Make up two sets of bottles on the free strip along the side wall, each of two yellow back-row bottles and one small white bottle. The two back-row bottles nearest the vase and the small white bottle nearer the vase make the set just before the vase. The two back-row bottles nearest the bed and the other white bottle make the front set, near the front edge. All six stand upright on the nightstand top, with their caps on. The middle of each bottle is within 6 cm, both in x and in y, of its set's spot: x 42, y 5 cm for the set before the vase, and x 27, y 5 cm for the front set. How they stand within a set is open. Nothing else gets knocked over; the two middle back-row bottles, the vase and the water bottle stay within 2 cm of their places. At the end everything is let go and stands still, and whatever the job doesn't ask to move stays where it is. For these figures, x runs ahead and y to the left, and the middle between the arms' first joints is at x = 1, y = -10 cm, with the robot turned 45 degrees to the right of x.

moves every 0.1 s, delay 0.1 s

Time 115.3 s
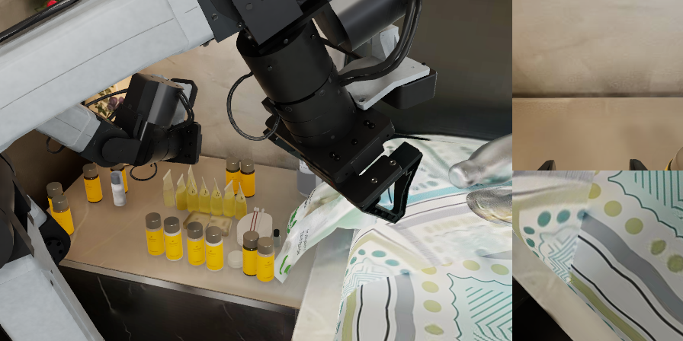C532 R526579369543586526550501414098 L473624479529541587595498470030

L542489497504524500500
L543488495504524500500
L547489492504527499500
L552491488504530499500
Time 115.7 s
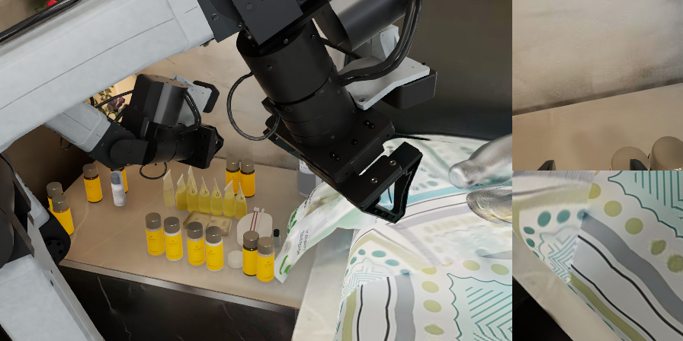C532 R526579369543586526550501414098 L484625478547540578585501448030

L554492484505532499500
L554492481505533499500
L553492479505533499500
L555492477505534498500
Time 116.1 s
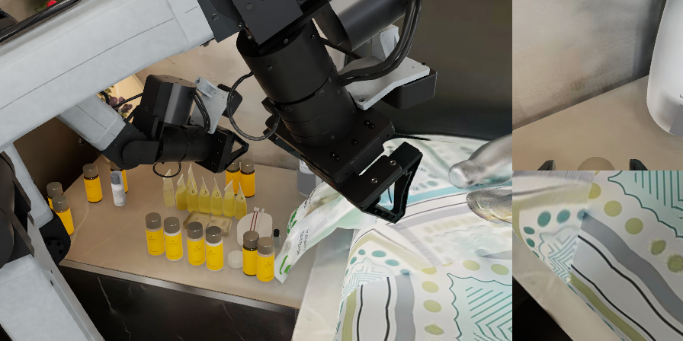C532 R526579369543586526550501414098 L494625475563539568573502431030

L557492475505534497500
L559495477505529498500
L557497480504524498500
L551497484504519497500
